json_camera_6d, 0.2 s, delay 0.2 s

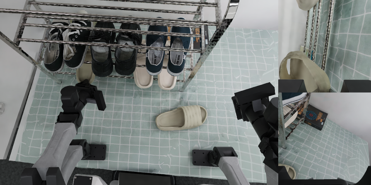R 379 33 653, 6 -60 80, 89 -33 -32, 49. L -252 -48 873, 29 -62 73, 9 77 63, 16. Camera 915, 0 -30 -96
{"right": {"position": [0.379, 0.033, 0.653], "rotation": [-0.454, -0.730, -0.511, 0.889, -0.329, -0.319], "gripper": 0.049}, "left": {"position": [-0.252, -0.048, 0.873], "rotation": [0.952, 0.117, -0.283, 0.091, 0.775, 0.626], "gripper": 0.016}}

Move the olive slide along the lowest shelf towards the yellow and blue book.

{"right": {"position": [0.379, 0.033, 0.653], "rotation": [-0.455, -0.730, -0.509, 0.888, -0.331, -0.319], "gripper": 0.049}, "left": {"position": [-0.315, -0.072, 0.879], "rotation": [0.934, 0.172, -0.312, 0.064, 0.780, 0.623], "gripper": 0.000}}
